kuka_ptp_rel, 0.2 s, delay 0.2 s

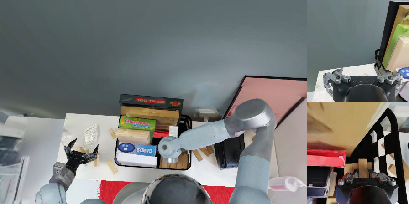R joints 22 72 -97 110 148 20 73, 335 -94 38, 24 -22 -94, -9 -97 21, 24. L joints 107 -79 -73 -135 -17 33 41, 305 339 221, 80 -21 -56, -24 -97 1, 104. Camera 73 39 1284, 37 1 -93, 1 -100 0

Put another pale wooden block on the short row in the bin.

R: PTP_REL {A1 0.11, A2 -0.09, A3 0.05, A4 0.15, A5 0.09, A6 0.02, A7 -0.03}
R: GRIP(38.9)
